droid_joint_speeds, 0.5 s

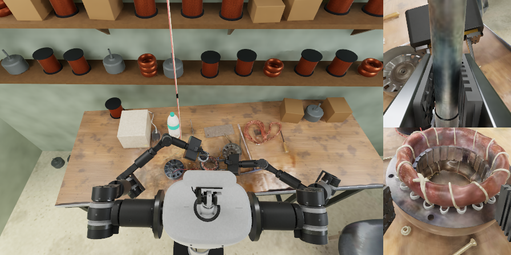R joints -65 50 31 -93 104 35 -73, 416 -125 78, 15 87 -46, 98 -17 0, 66. L joints -113 -86 139 -100 -67 66 62, 430 -28 204, -17 -88 -44, -94 28 -21, 12. Camera -178 43 1380, 57 2 -82, 2 -100 -1

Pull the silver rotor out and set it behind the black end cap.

[0.18, -0.02, -0.13, -0.07, -0.23, 0.01, 0.32, 0.18, -0.16, 0.04, 0.10, 0.05, 0.01, 0.16, 0.19, 1.00]
